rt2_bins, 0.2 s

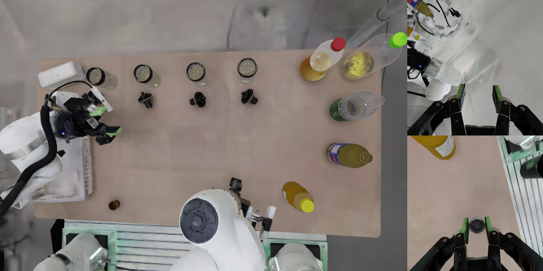R 269 -197 108, -14 -16 -98, -96 27 9, 29. L 491 95 291, 1 -91 43, 71 30 63, 49. Camera 449 -206 852, 1 14 -99, 0 -99 -14

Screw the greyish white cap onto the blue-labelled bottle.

0 136 136 135 136 132 124 255 128 128 128 128 128 128 102
